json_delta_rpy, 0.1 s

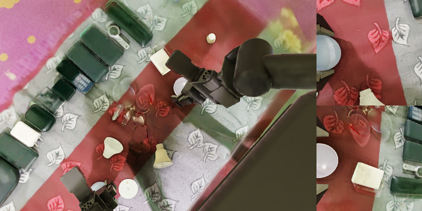R 279 -169 47, 41 9 -91, 22 -98 0, 81. L 232 215 17, 31 -4 -95, -13 -99 0, 60. Camera 164 45 989, 13 -13 -98, -70 -72 0

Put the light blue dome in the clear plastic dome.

{"right": {"grip": 0.77}, "left": {"position": {"x": -0.1, "y": 0.0, "z": 4.4}, "rotation": {"roll": 0.1, "pitch": -0.1, "yaw": 0.0}, "grip": 0.50}}
